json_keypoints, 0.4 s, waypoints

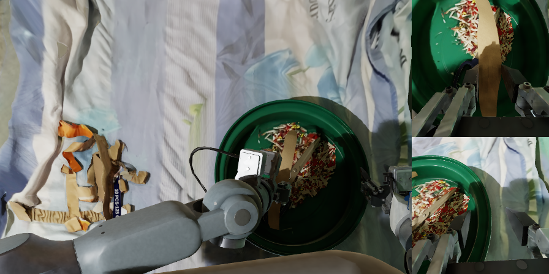R 311 -383 110, 71 0 -70, 0 -100 0, 52. L 302 -171 128, 27 -43 -86, -38 -87 31, 31. Camera 103 12 1201, 29 -4 -96, -12 -99 0
{"right": {"points": [225.4, -383.2, 194.7, 310.6, -347.2, 110.1, 310.6, -419.4, 110.2]}, "left": {"points": [269.8, -119.6, 231.1, 292.7, -192.9, 135.5, 311.9, -148.9, 119.7]}}

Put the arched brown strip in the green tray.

{"right": {"points": [225.6, -382.9, 194.8, 310.7, -347.3, 110.1, 310.7, -419.2, 110.3]}, "left": {"points": [267.8, -173.1, 211.9, 295.7, -233.7, 111.6, 303.5, -216.4, 105.4]}}
